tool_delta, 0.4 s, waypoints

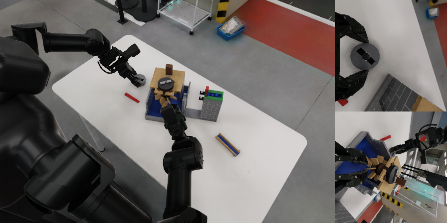R 4 880 623, -17 39 90, 91 -29 30, 16. L -160 967 863, 45 87 20, 41 0 -91, 74. Camera 976, -1 83 56, 100 1 0

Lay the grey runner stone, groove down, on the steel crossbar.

R522498485507506525510 L532506443500502500459
